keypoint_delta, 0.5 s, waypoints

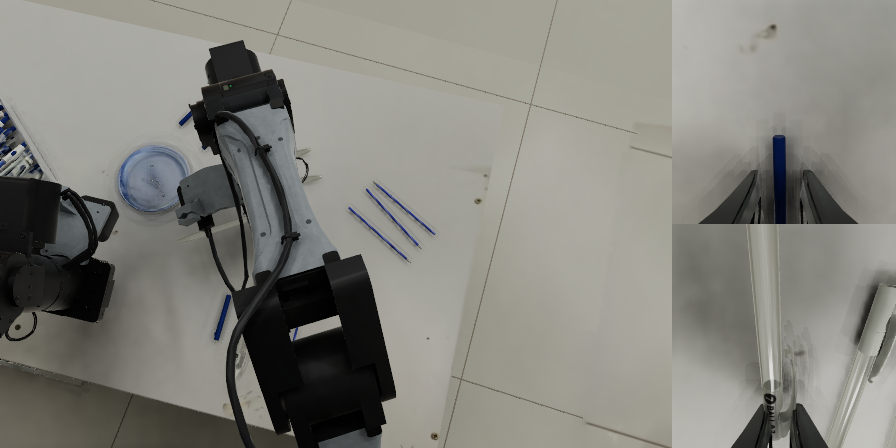R -79 787 290, 1 100 -1, -33 2 94, 12. L -292 794 192, 6 97 23, 97 0 -23, 22. Camera 812, 0 95 32, 100 0 0

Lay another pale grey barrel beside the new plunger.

R528444459484501503510500496 L514454515507500493500500502
